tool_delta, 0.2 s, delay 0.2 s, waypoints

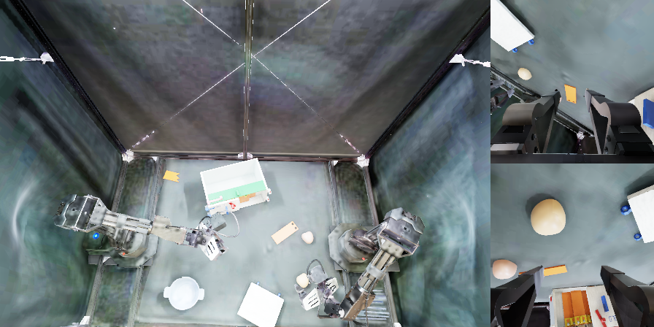R 245 1137 82, -40 78 48, -87 -15 -48, 61. L -64 1094 210, 63 78 2, -49 38 79, 30. Camera 1242, 1 89 46, 100 -2 0

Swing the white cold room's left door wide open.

R550477522509463489500 L474528506474501472499
